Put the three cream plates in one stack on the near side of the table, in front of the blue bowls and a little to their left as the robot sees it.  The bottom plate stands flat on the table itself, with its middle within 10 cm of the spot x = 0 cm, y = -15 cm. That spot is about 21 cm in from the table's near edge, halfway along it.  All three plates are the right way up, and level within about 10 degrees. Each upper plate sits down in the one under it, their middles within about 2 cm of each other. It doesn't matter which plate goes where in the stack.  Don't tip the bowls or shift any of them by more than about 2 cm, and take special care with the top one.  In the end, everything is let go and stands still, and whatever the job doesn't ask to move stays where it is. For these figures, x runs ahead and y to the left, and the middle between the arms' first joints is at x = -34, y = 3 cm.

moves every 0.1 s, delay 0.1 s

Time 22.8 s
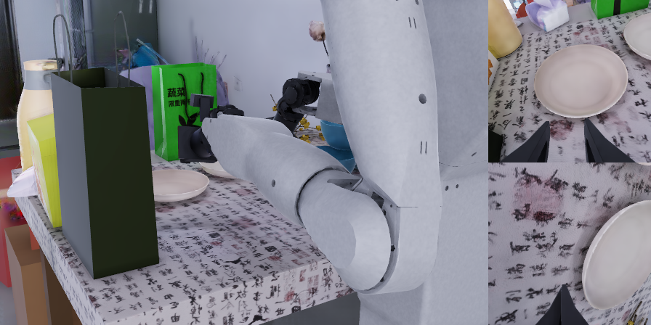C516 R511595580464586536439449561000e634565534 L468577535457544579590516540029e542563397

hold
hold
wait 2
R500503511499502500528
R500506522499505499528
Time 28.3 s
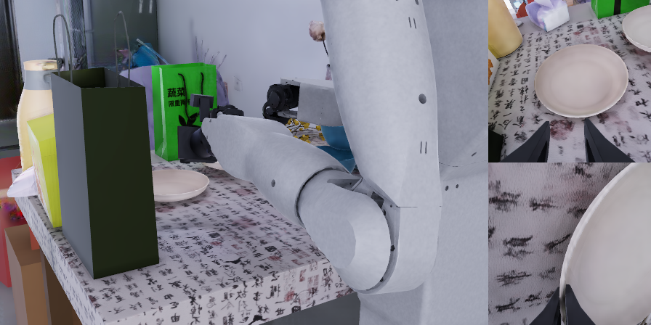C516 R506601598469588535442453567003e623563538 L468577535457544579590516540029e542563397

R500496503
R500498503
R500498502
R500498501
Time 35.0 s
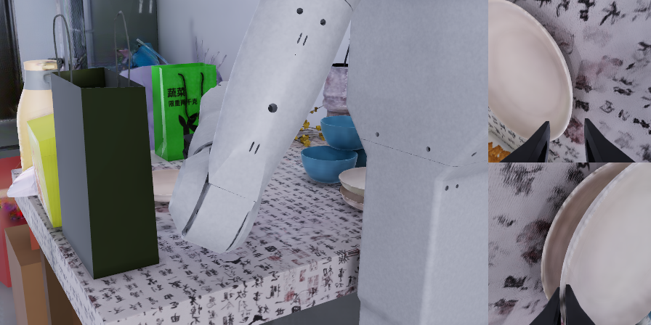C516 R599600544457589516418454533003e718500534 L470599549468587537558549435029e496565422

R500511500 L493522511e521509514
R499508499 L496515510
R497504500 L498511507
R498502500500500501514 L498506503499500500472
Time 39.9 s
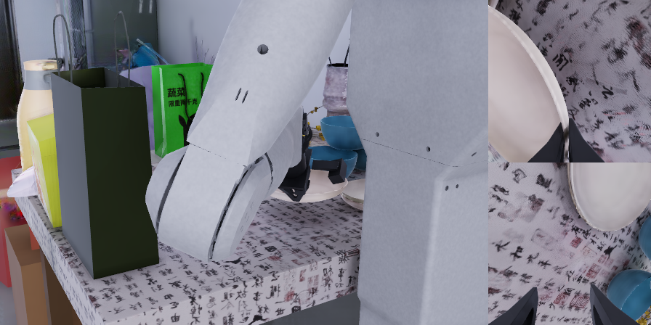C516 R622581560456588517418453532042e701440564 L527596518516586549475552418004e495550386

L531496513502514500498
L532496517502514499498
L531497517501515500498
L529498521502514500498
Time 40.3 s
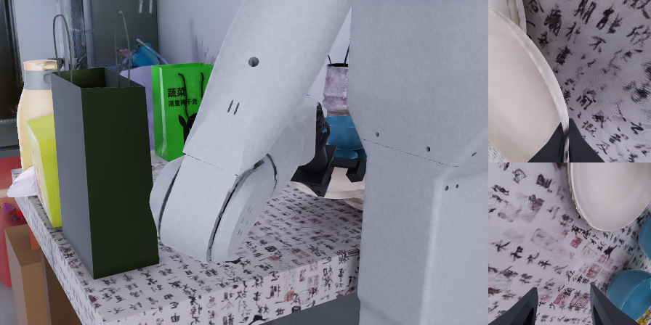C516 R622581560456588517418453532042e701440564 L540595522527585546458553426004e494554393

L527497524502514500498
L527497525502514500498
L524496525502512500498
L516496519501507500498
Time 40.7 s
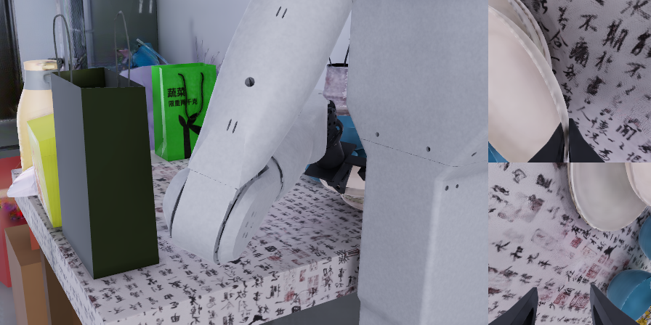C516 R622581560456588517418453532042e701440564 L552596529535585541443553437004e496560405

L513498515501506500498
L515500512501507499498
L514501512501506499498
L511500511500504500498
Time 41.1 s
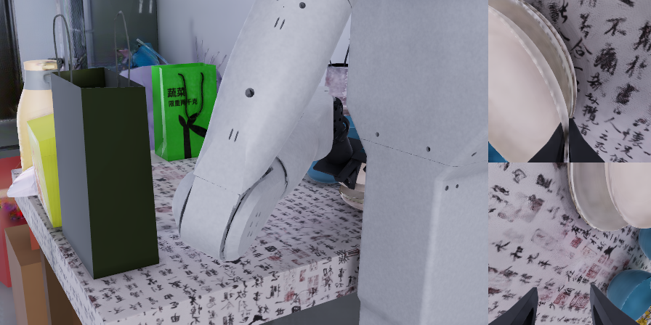C516 R622581560456588517418453532042e701440564 L558595534539584538437554444004e497563413

L509499509500503500498
L508500507501503499498
L506502506501504499498
L505504504500504500498
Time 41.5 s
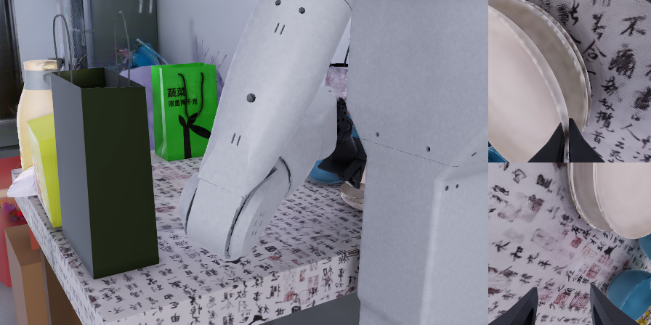C516 R622581560456588517418453532042e701440564 L561596536541584536435554447004e498565417

L505505505500503500498
L506504506500503499498
L504502504
L502499503
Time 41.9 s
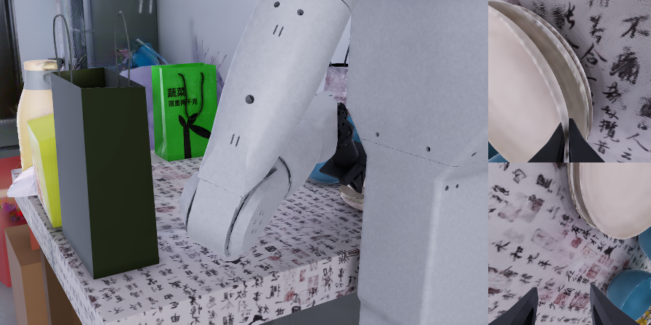C516 R622581560456588517418453532042e701440564 L562599537542584534432554450004e498565419

L502498501
L502498501
L501498501
hold
hold
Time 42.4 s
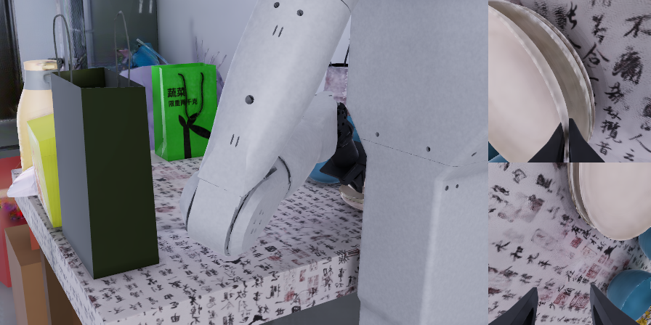C516 R622581560456588517418453532042e701440564 L563599538542584534432554450004e498565420

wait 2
L500505501
L499510501
L498512501
L497514500
L499510499
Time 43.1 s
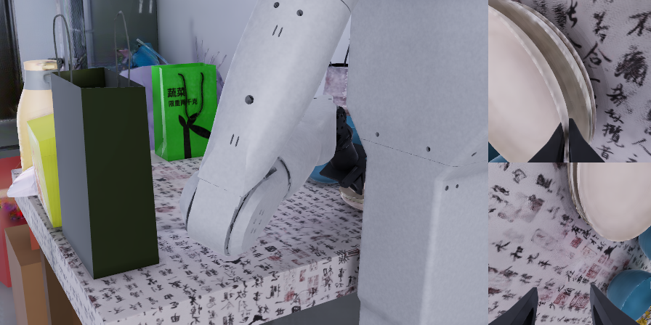C516 R622581560456588517418453532042e701440564 L563601539543584534433555451004e498565420

L499508499
L500504499500500500514
L500503498500500501510
L499503498499500501507
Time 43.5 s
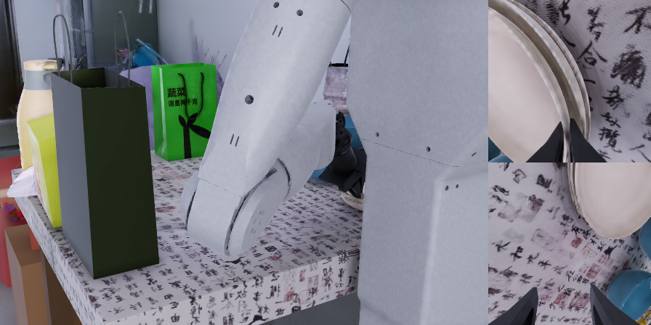C516 R622581560456588517418453532042e701440564 L563603539543583535433555451009e498565420

L499504497
L499503498
L499503498
L497499496499500501508
L496495496500500500508
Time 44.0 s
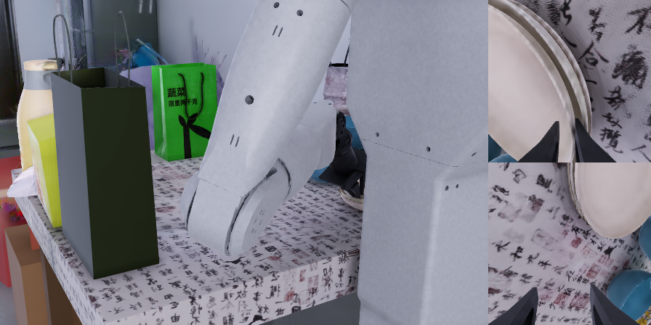C516 R622581560456588517418453532042e701440564 L563602539543583535433555451014e498565420

L491486493500500500513
L488479490500500500509
L487471490500500501522
L490469491500500501518
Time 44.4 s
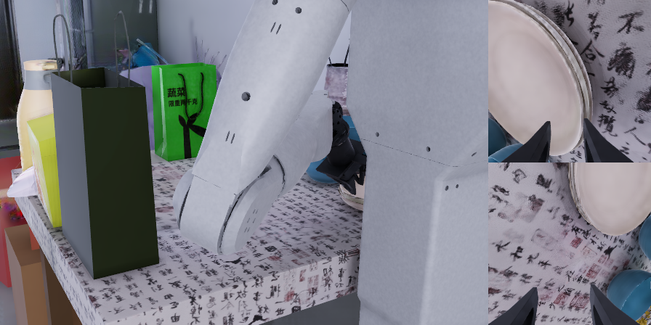C516 R622581560456588517418453532042e701440564 L560596536543583534433555451031e496564418

L492466493500500500510
L492465494
L495479497
L496493501
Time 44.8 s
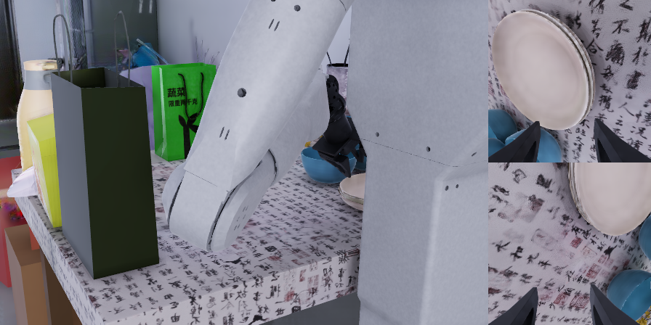C516 R622581560456588517418453532042e701440564 L558583533544583533432555451045e493563418

L497501501
L498502500
L498501500
L498501500
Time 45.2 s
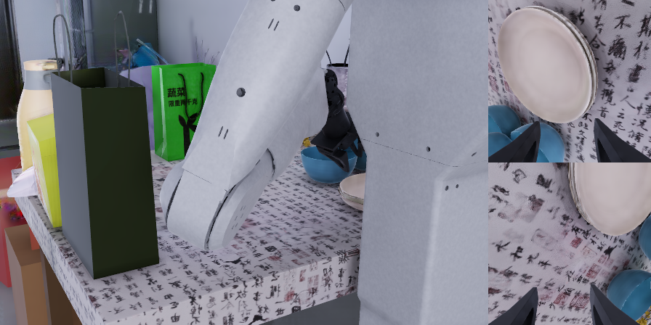C516 R622581560456588517418453532042e701440564 L557582533544583534432555451045e492562418

hold
hold
hold
hold
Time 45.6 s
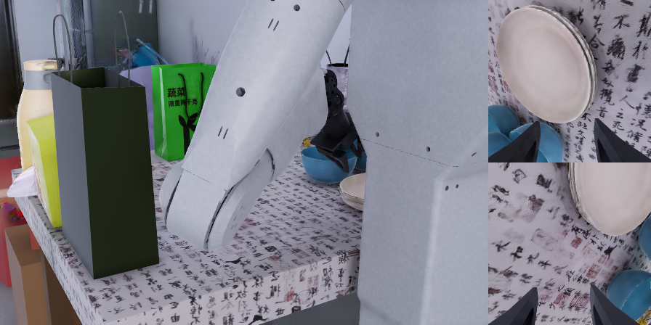C516 R622581560456588517418453532042e701440564 L557582533543583534432555451045e492562418

hold
hold
hold
hold
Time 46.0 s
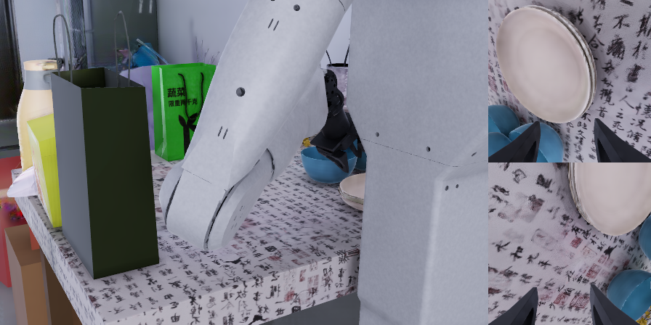C516 R622581560456588517418453532042e701440564 L557582533543583534432555451045e492562418

hold
hold
hold
hold
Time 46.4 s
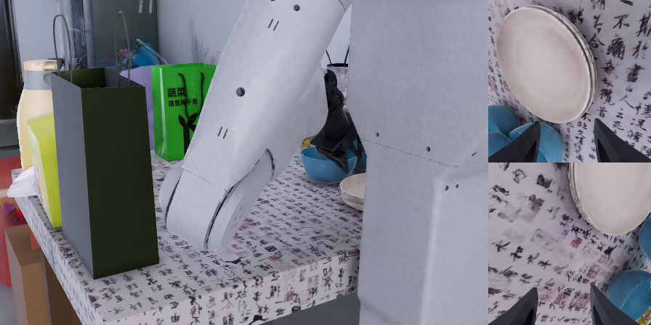C516 R622581560456588517418453532042e701440564 L557582533543583534432555451045e492562418

done
